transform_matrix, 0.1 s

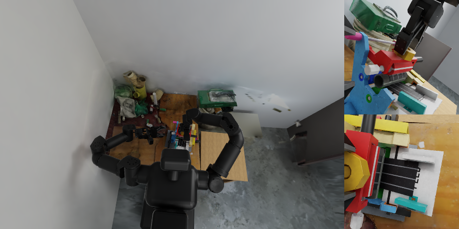R 382 -65 246, -1 1 -100, -9 100 1, 55. L 381 96 226, 30 -91 -28, -57 6 -82, 63. Camera -85 14 1424, 47 2 -88, 9 -100 2
right matrix: -0.996 -0.094 -0.008 0.382 -0.094 0.996 0.006 -0.065 0.008 0.007 -1.000 0.246; gripper: 0.055
left matrix: -0.763 -0.571 0.303 0.381 -0.408 0.062 -0.911 0.096 0.501 -0.819 -0.280 0.226; gripper: 0.063

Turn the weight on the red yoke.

right matrix: -0.974 0.227 -0.010 0.380 0.227 0.974 0.001 -0.066 0.011 -0.001 -1.000 0.246; gripper: 0.053
left matrix: -0.763 -0.571 0.303 0.381 -0.408 0.062 -0.911 0.097 0.501 -0.819 -0.280 0.226; gripper: 0.064
